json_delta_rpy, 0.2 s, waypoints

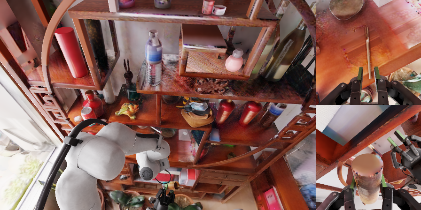R 293 -2 -18, 87 -31 39, 0 77 63, 50. L 445 68 44, 61 -19 -77, -41 -90 -11, 28. Camera -57 65 1099, 69 5 -72, 8 -100 2

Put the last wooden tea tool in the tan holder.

{"right": {"position": {"x": 0.2, "y": -0.2, "z": 0.2}, "rotation": {"roll": 0.0, "pitch": -0.1, "yaw": 0.0}, "grip": 0.12}, "left": {"position": {"x": 1.7, "y": -0.7, "z": -8.4}, "rotation": {"roll": 0.6, "pitch": 0.1, "yaw": 0.8}}}
